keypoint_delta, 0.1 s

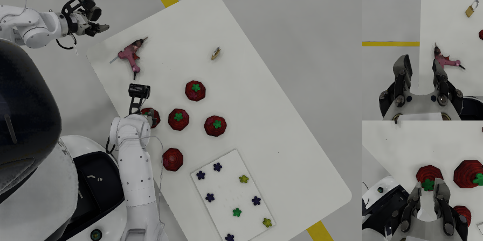R -127 1048 229, 6 91 41, 99 0 -14, 28. L -274 954 549, 69 58 44, 53 0 -85, 55. Camera 1107, 0 98 20, 100 0 0

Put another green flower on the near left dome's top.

R502500502511500498491500501 L500500500502500496498500503
